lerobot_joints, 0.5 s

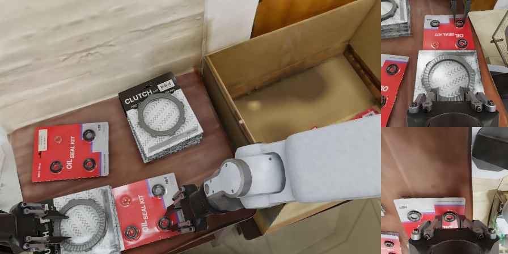R joints -112 -57 63 133 -100 11 10, 250 5 38, -8 52 -85, -99 -15 0, 27. L joints 150 -13 -105 -129 -35 22 59, 256 220 47, 5 -57 -82, -99 -14 4, 41. Camera 119 -29 875, 38 -4 -93, -9 -100 0
{"right_j1.pos": -111.6, "right_j2.pos": -56.8, "right_j3.pos": 63.2, "right_j4.pos": 133.1, "right_j5.pos": -99.6, "right_j6.pos": 11.1, "right_j7.pos": 9.5, "right_grip.pos": 30, "left_j1.pos": 149.8, "left_j2.pos": -13.1, "left_j3.pos": -105.1, "left_j4.pos": -129.3, "left_j5.pos": -35.4, "left_j6.pos": 21.9, "left_j7.pos": 58.6, "left_grip.pos": 46}

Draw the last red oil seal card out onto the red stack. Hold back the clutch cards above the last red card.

{"right_j1.pos": -106.4, "right_j2.pos": -50.4, "right_j3.pos": 54.7, "right_j4.pos": 133.2, "right_j5.pos": -106.5, "right_j6.pos": 8.4, "right_j7.pos": 15.5, "right_grip.pos": 0, "left_j1.pos": 149.9, "left_j2.pos": -13.1, "left_j3.pos": -105.0, "left_j4.pos": -129.3, "left_j5.pos": -35.4, "left_j6.pos": 21.9, "left_j7.pos": 58.6, "left_grip.pos": 47}
